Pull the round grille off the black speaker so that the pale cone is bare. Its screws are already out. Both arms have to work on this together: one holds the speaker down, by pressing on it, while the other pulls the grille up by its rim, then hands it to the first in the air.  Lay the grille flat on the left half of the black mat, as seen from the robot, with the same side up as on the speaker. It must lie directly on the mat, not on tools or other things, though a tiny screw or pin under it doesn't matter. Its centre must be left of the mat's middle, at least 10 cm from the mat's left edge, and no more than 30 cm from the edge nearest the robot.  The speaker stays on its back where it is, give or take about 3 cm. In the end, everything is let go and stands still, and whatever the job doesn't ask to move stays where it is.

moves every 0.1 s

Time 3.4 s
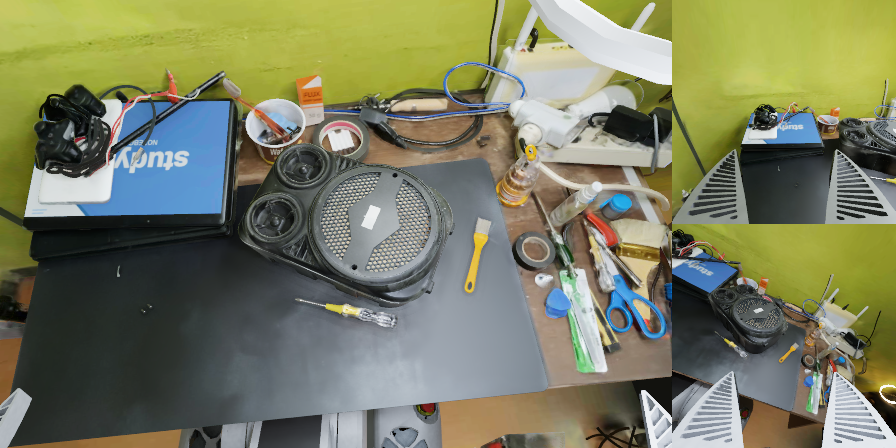C565 R539599250498568574590469531119e592559136 L408599258505535594600501494119e369553102

R497502502501499499500 L505501505500502500500
R494504504501498497500 L509503509500503500500
R487506509503495495492e507485509 L518507519500507500486
R484508513504493493492e508482514 L526509526499509500486
R475518511503491492488 L533509534500512500479
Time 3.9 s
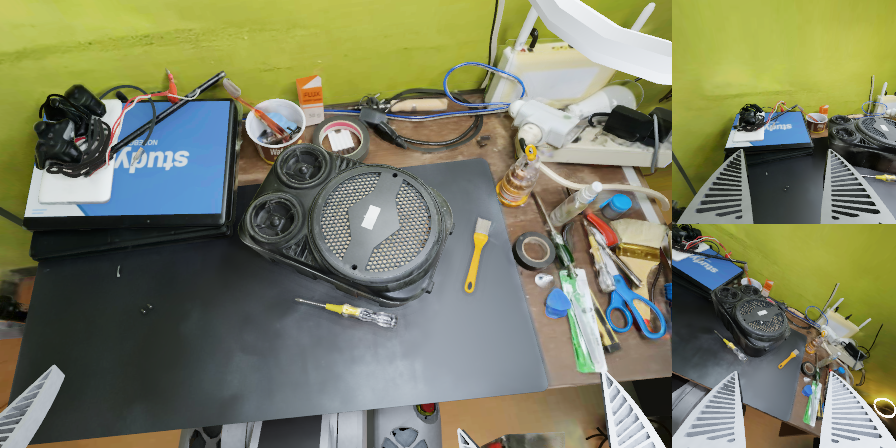C565 R534602254499565576585460535109e594555141 L416602265514536592599501484100e365561111

R474517516505490490492 L537508539501514500486
R473515518506490489488 L536508540501513501481
R474514518506490489492 L533507538501512501489e481523556
R475513518507489491488 L532506537500512501482e483517555
R485501516505494494492 L518502523500508501488
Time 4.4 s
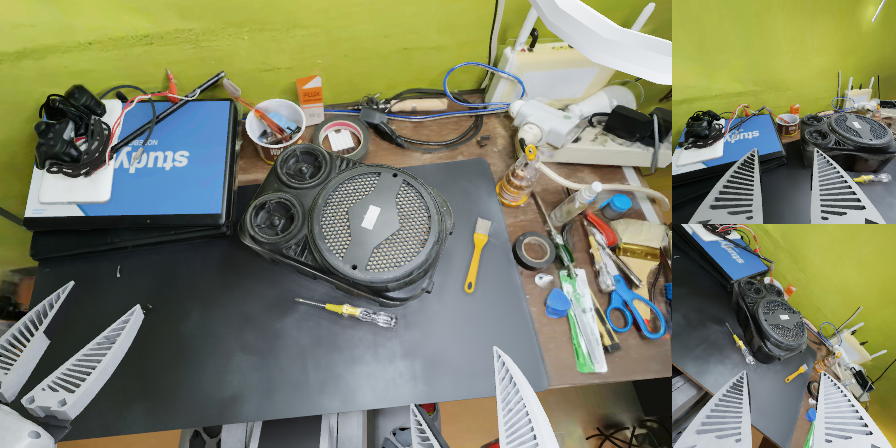C565 R523614260496561579570446546088e595551157 L434607281533536587593501464066e358574137

R484494522506495493500e478574520 L518501523501508501494
R479494530509493489492e447618516 L527508528500510500487
R462495537512488488492e447603527 L531509536500512500487
R446495542513484488486e459562544 L533507541501513500479
R449500541513484487491e476525551 L534507544501513501486
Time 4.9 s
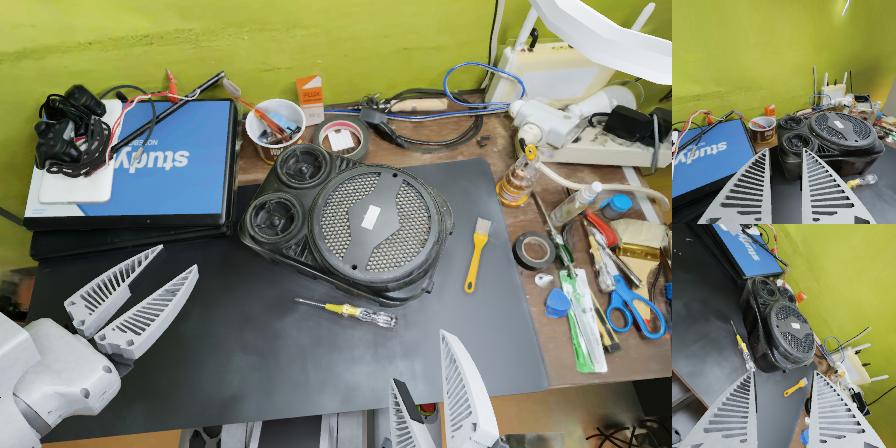C565 R515620267495556582555433550070e585577164 L451614294550538578584499446036e357579159

R457504541513485485485e486506553 L535504548502513501477
R462507540513485484490e488497553 L534503551502514501485
R465507540513486484486e488494551 L534505550502512500484
R467506539512486484491e486494549 L532505551502510500493
R473502534510489487490 L529506543502507500491
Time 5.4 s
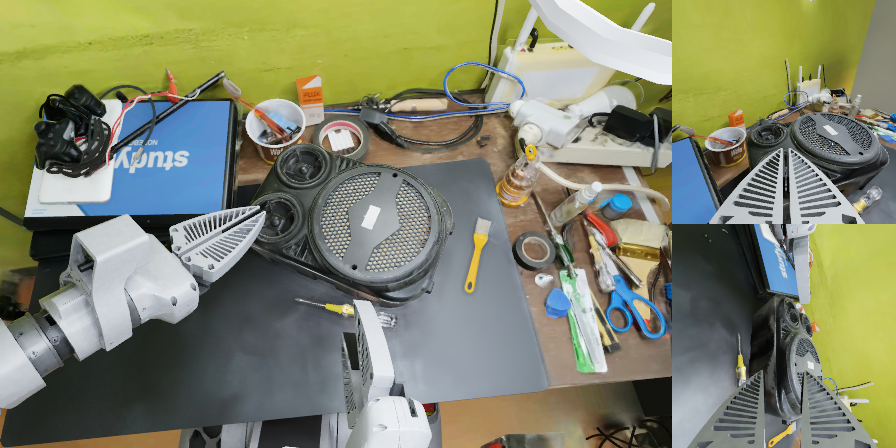C565 R499629281487547587525416549047e580578183 L470622313566538565570499429002e364582187

R479498528508492491495 L523505538503504500500
R485498519506495495494 L518505525
R489498513504497497500e494501509 L512504517
R494499506 L506502508
R498501501 L502500503
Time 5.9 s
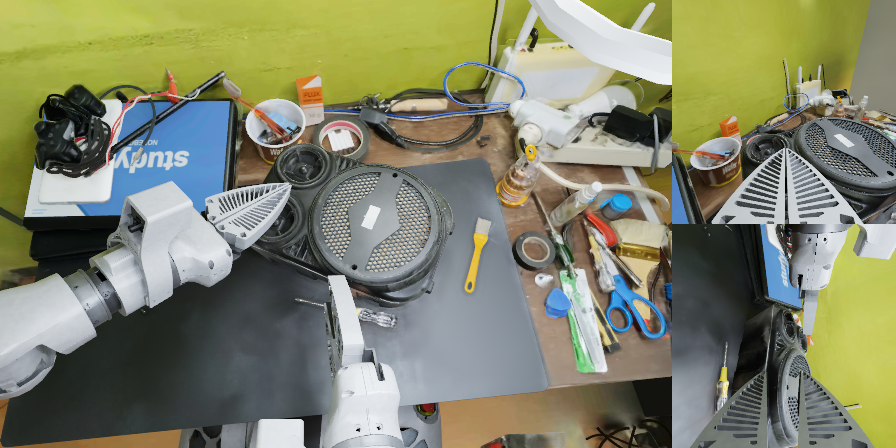C565 R494629288485542589515412544040e577577191 L477625322568537564569500427000e371583197

hold
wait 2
R502504505 L501506502
R504507511 L501512503
R504505515 L500515501
R505504516 L499515500
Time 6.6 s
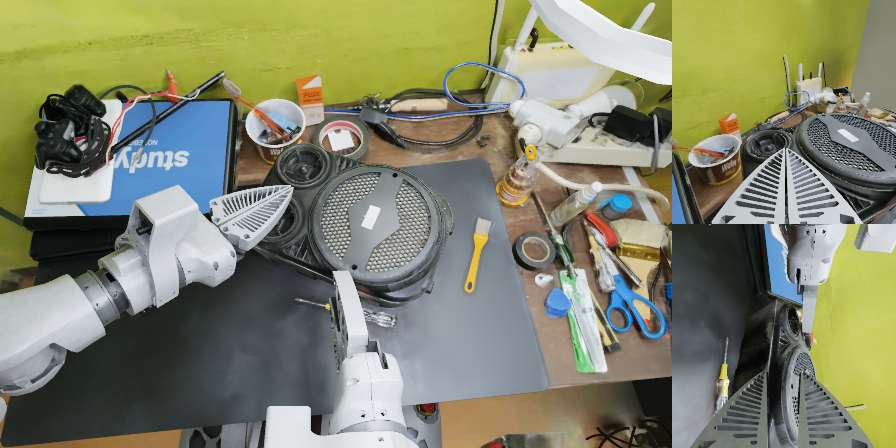C565 R495632291485543589514412545040e578576192 L477629323568537564568501427000e372584198

R504502513 L499513499
R503500510 L499511498
R502497508 L499507498
R502495507 L499506497
R501494505 L499506497
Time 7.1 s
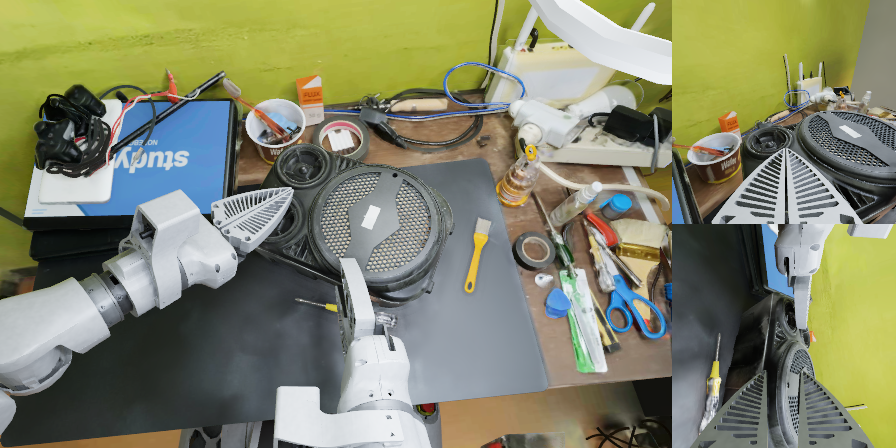C565 R497632295485543589514412545040e579574193 L477631323568536564568501427000e373585197

R500493504 L499506497
R499495502 L499506497
R500497502 L499506497
R500498501 L499506497
L499506497
L499506497
L499506497
L499506497
L499506497
R500502500 L499506497
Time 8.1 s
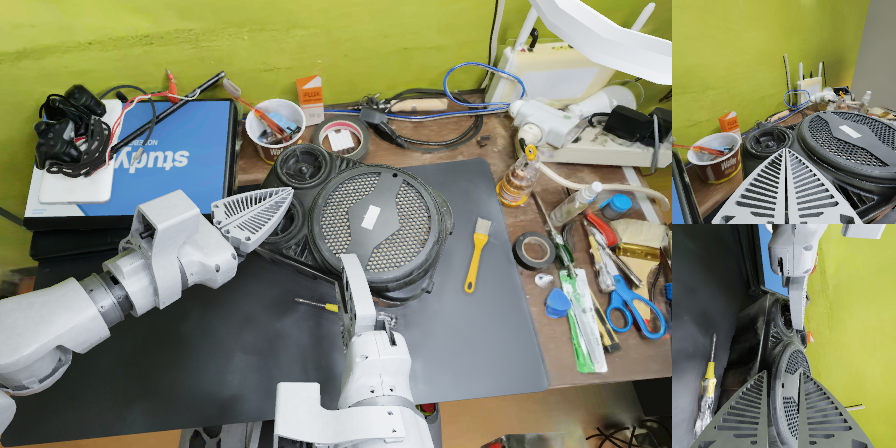C565 R497631296485543589515412545040e579573194 L477631323568536564568501427000e373585197

R500504499 L499506497
R500501500 L499506497
R500498501 L499506497
L499506497
L499506497
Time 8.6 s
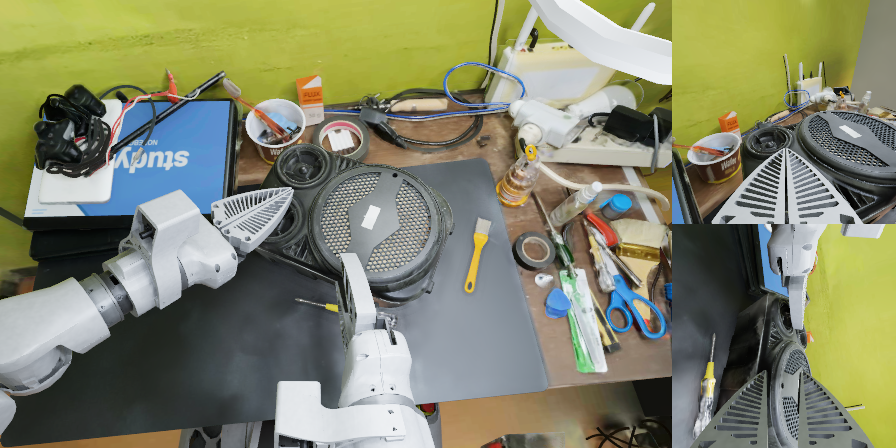C565 R497631296485543589515412545040e579573194 L477631323568536564568501427000e373585197

L499506497
L499506497
L499506497
L499506497
L499506497
L499506497
R500502500 L499506497
R500504499 L499506497
R500502500 L499506497
R501500502 L499506497
R501500501 L499506497
L499506497
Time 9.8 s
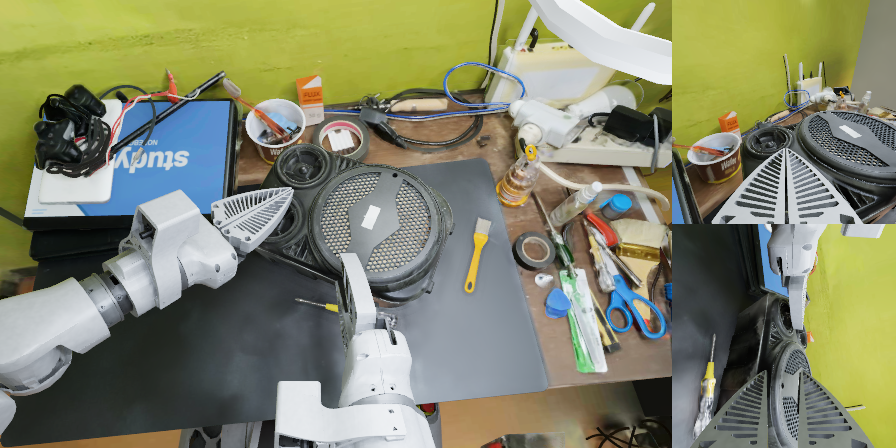C565 R497631296485543589515412545039e579572194 L477631323568536564568501427000e373585197

R501499500 L499506497
R501499500 L499506497
R501500501 L499506497
L499506497
L499506497
L499506497
R500498501 L499506497
R501497501 L499506497
R501495502 L499506497
R502495502 L499506497
R502494503 L499506497
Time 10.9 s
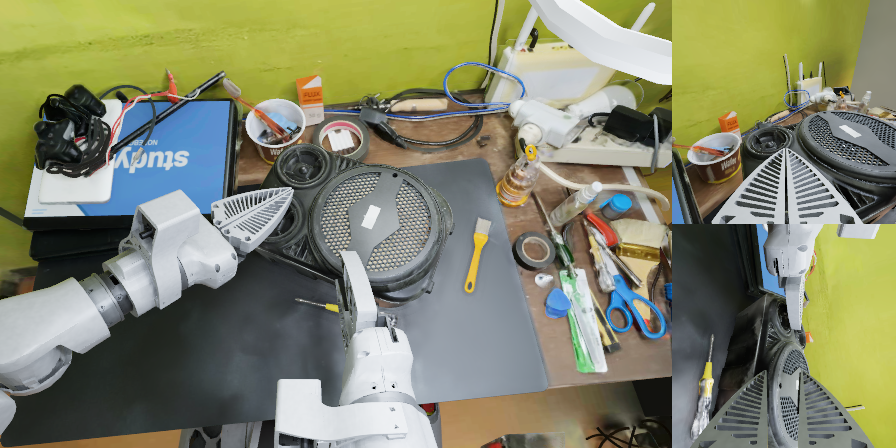C565 R497630296485543589515412545039e580572194 L477631323568536564568501427000e373585197

R502494504 L499506497
R502493504 L499506497
R503492505 L499506497
R503492505 L499506497
R503494504 L499506497
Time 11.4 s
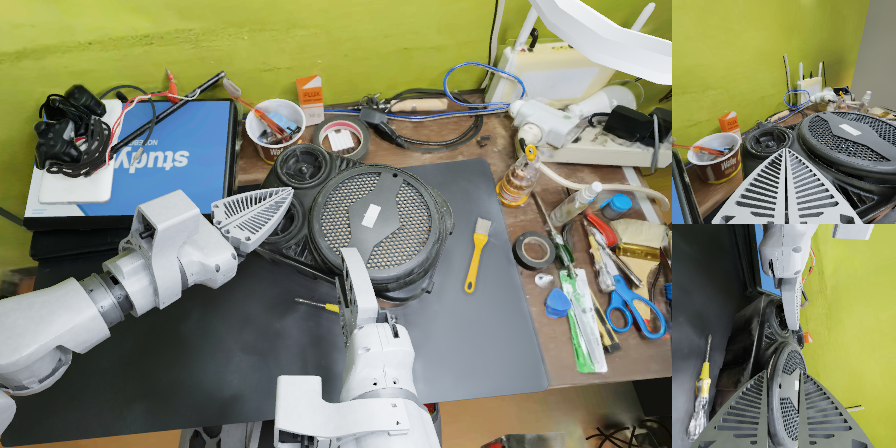C565 R497628297484544589515412546040e580571195 L477631323568536564568501427000e373585197

R503494504 L499506497
R503495504e501496504 L499506497
R503496504 L499506497
R502495505 L499506497
R500495504 L499506497
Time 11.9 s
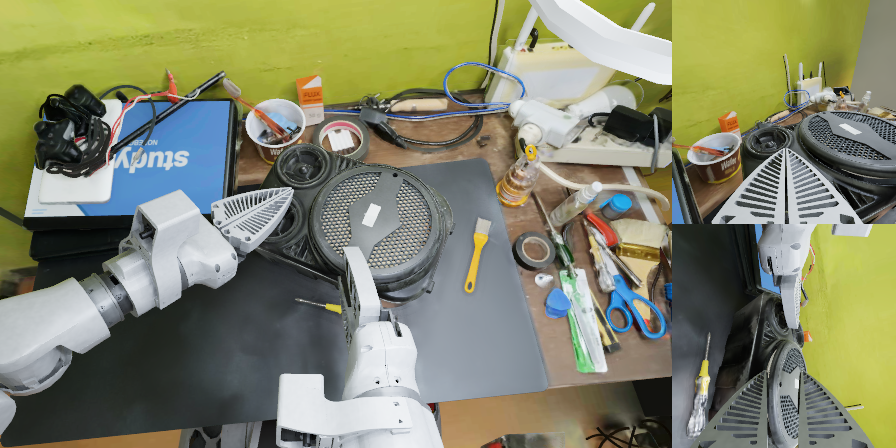C565 R498628297485544588515412546040e580570195 L477631323568536564568501427000e373585197

R500495503 L499506497
R500495503 L499506497
R500495503 L499506497
R501495504506499499500 L499506497
R501494506510499498500 L499506497
R502494508512499498500 L499506497
R501496507513498498500 L499506497
R501500505510498498500 L499506498
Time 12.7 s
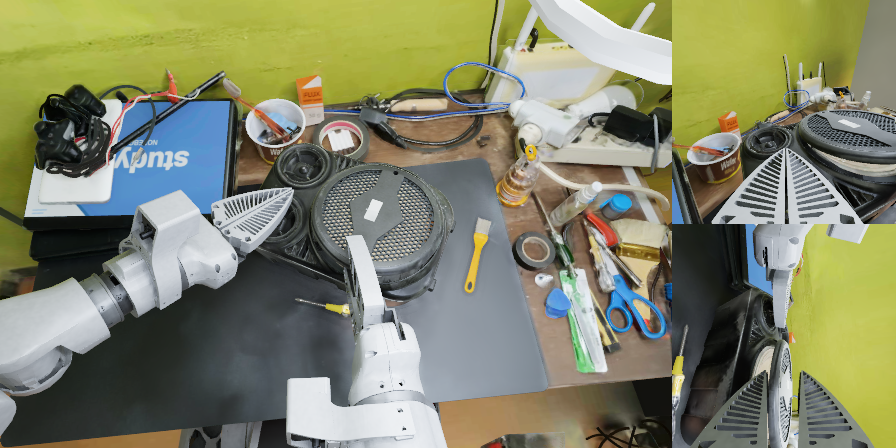C565 R500625300485529595510405530040e580571193 L477631323568536564568501427000e373585197

R501503503507499499500 L499506498
R499502501504499500485e499508491 L499506497
R498504498501499500485e500506492 L499506497
R499506496499500500494 L499506498
R499504497 L499506498
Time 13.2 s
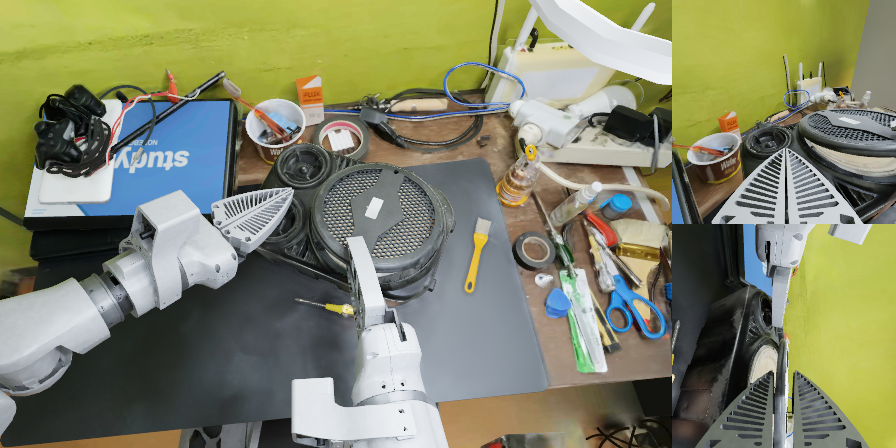C565 R500625301484524596509404525024e580573191 L477631323568536564568501427000e373585197

R499503498 L499506497
R500503498 L499506497
R500502498499500500483 L499506498
R499501499500500500483 L499506498
R500501499500500500494 L499506497
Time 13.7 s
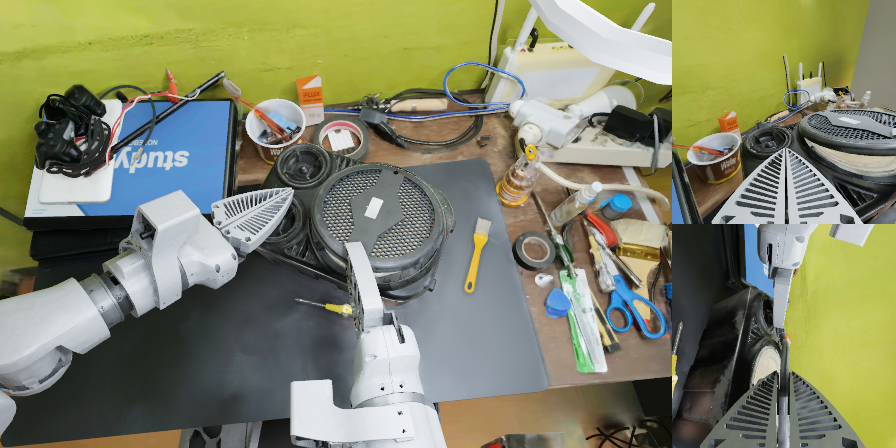C565 R499626301484524596509404526012e580574191 L477631323568536564568501427000e373585197

L499506497
L499506498
L499506498
L499506497
L499506497
R499498498502499497490 L499506498
R499496496504499495490 L499506498
R497493494505498493504 L499506497
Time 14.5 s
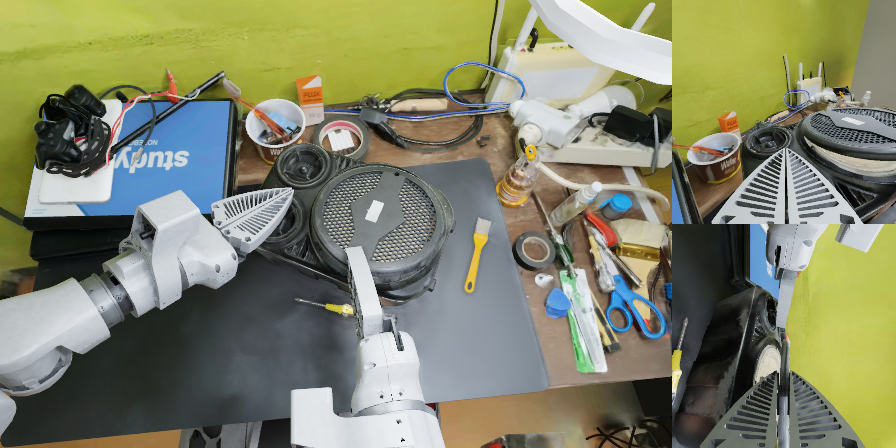C565 R499626299484523596503403524012e579574191 L477631323568536564568501427000e372584197

R495490492506498492500 L499506497
R493489493505499496500e496509494 L492500493
R492491493e497510491 L486494488
R494502488499500500490 L481486479494498494514
R494499489 L479483471490496488507
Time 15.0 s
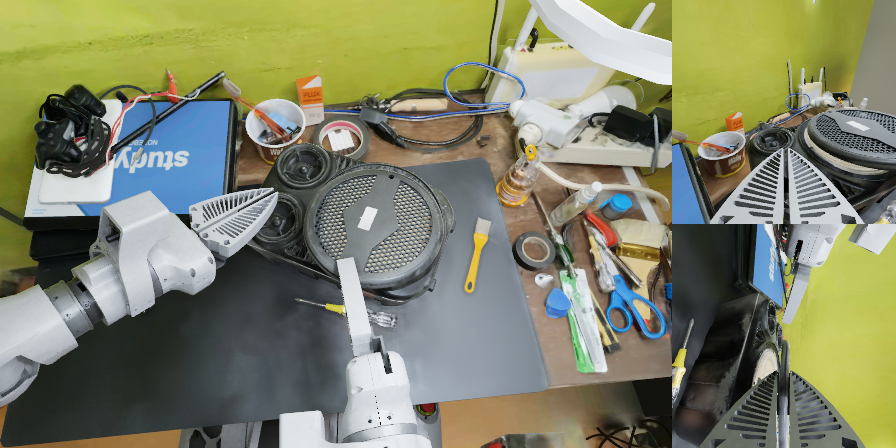C565 R497623295484520597497402520012e578578189 L471625319569534564570494429005e368584191

R493495491501500500504 L485492465484493479509
R493495491 L493500462480490472500
R492495491e500508487 L498505460477489469512
R492495491e501511478 L499504460477489469510
R494504487498498500500 L499503461477489469513
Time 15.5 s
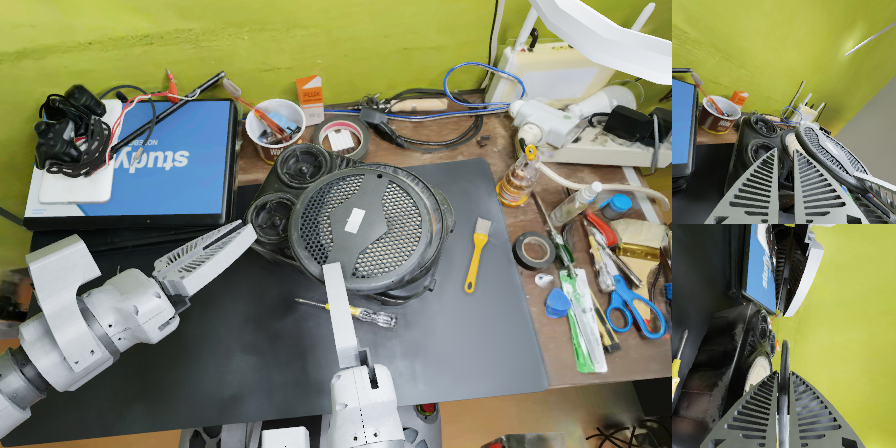C565 R493620291483518597498402518012e577580184 L464620304571523567564438454020e369590170

R493508485497495500500e508493496 L500502461477490468509
R488499492500489502500e521476501 L500502462478490468513
R485492498503484504500 L499501463478489468510
R486490500503481504490 L498500463477489469513
R487492501503480504490 L498500464478489469509
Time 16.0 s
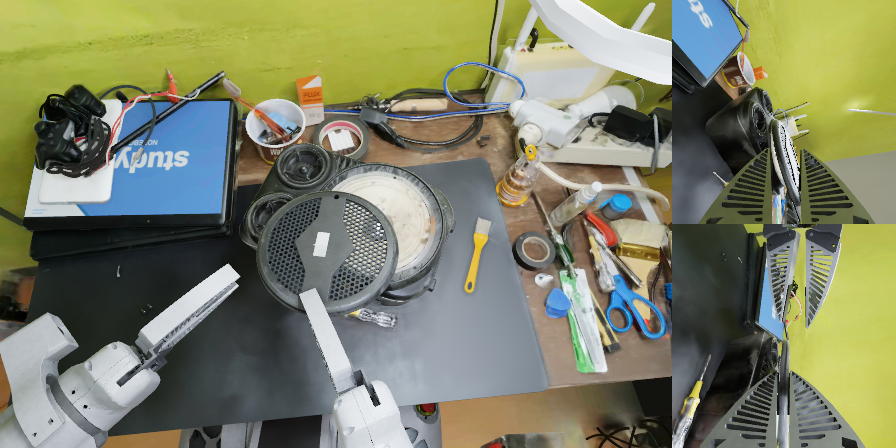C565 R485623286459518589498402519012e586570180 L461619288567513573523403496039e379596146

R487492502503481504504 L499500471484492477508
R487494500502481504500 L499501480488494484505
R489494499502485503500 L498500490494497492500
R493495500502490502500 L499501496498499497500
R496495501501495501500
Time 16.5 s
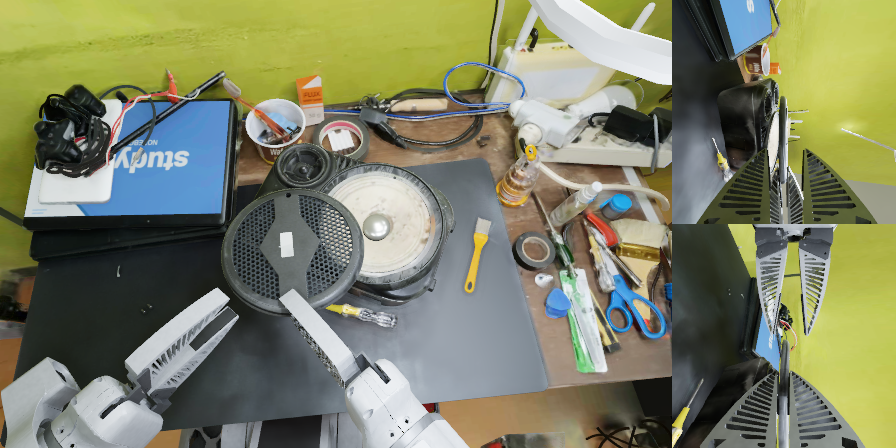C565 R480622285438514577498401516012e591561179 L461619281564511576504401511044e385596136

R498495501
R499496501
R498497500
R498497500
R498497500
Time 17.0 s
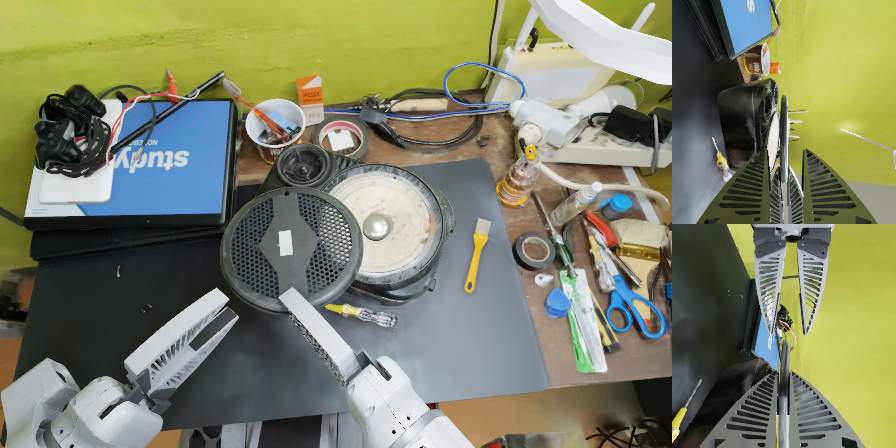C565 R479621285437514576498401516012e591561179 L460619281564511576503401511044e385596136

R498498500
hold
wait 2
L504501503
L507502507
L512502515500500501492
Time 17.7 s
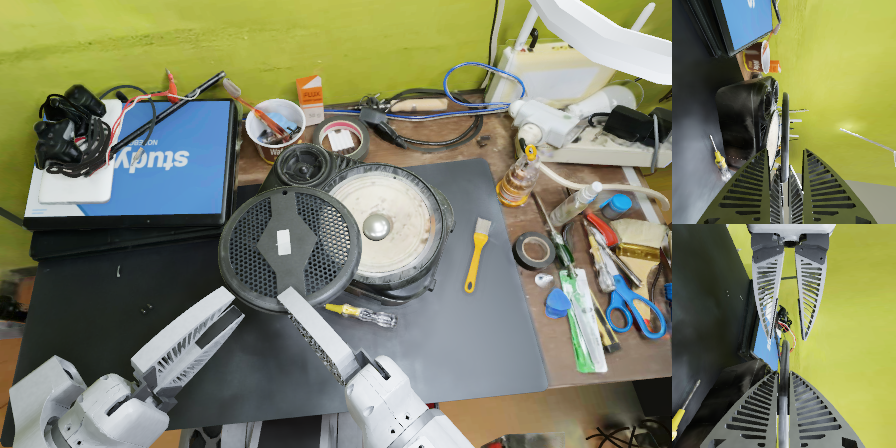C565 R479621285437513576498401516012e591561179 L463619282565511576503401512042e386597137

L514504520500500502492
L512503518500500501492
L509503515
L504502509500499501474
L501501504500499501475
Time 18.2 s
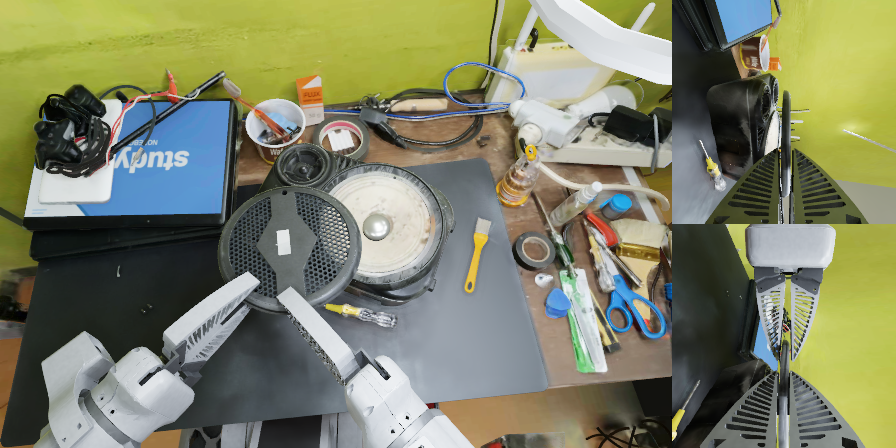C565 R479621285437513576498401516012e591561179 L468621288564511576503401512014e389600143

L500501502500500501492
R500500500500500500490
hold
R500500500500500500504
L500501501500500501504
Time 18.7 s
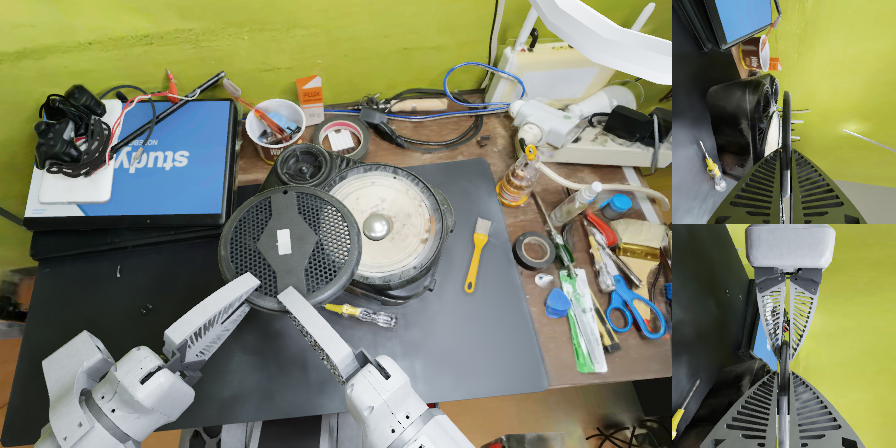C565 R479621286437513576498401515012e591561179 L468621288564511576503401512012e389600143

hold
R500500500500500500490
hold
R500500500500500500534
R500500500500500500534
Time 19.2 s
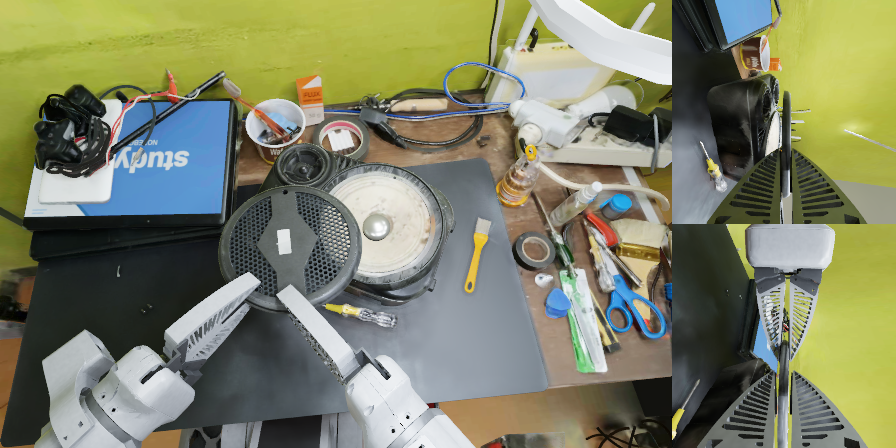C565 R479621286437513576498401515029e591561179 L468621288564512576504401512012e389600143

R500500500500500500526
R500500500500500500505
hold
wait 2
R504499495
R509499490
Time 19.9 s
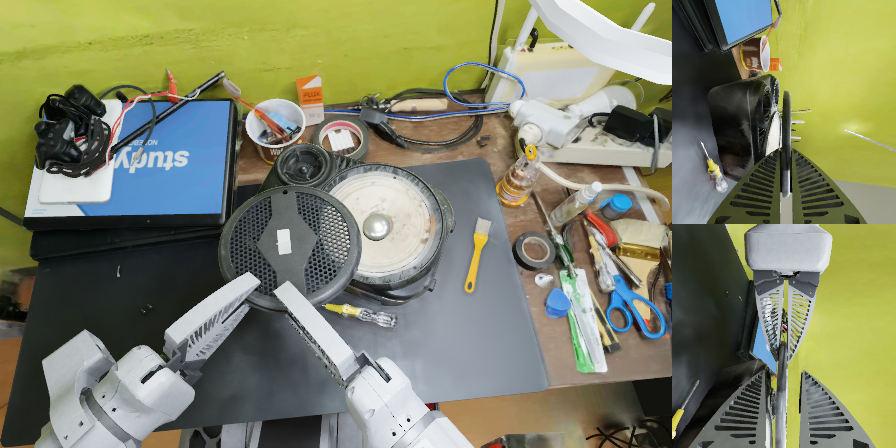C565 R480620284436513576498401515044e592560178 L468621289564512576504401512012e389599142

R521499485500500500506 L492500494500497500500
R530499482500501500506 L484500488499494501500
R538500489 L468501476498488502500
R541501496 L457502466498484503500
R534502500 L451504459498481503500
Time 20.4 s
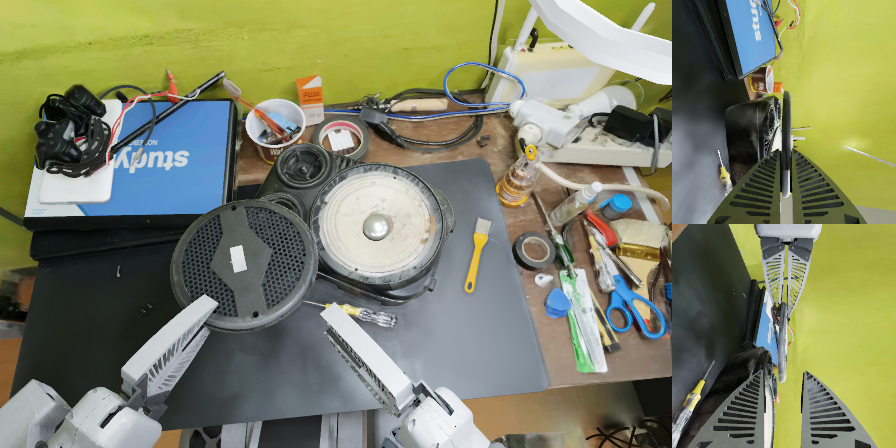C565 R494619278436512576499401515048e596553168 L454620280549514586506401513012e392594126

R525501503 L449506457497480503500
R513501502 L458520464494484504500
R506500502 L468533472492488504500
R503499501 L485547486490493503500
R502500501 L496557495489497502500
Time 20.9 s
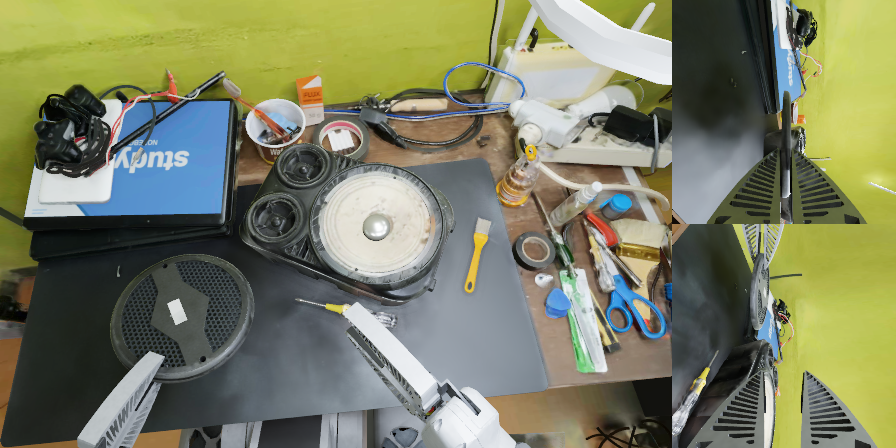C565 R498620278437513576499401515048e596551166 L438634268529527592510404526012e401584108

L500551500491499502500
L500540502494499502500
L500524501497499501500
L500513500
L500505500
